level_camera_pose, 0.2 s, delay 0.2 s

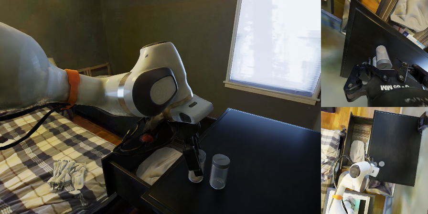R 106 381 413, 34 94 -6, 15 0 99, 88. Camera 438, 0 44 90, 100 1 0
R527595353534594494515500599088

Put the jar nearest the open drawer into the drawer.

R526595353534594494515500599048
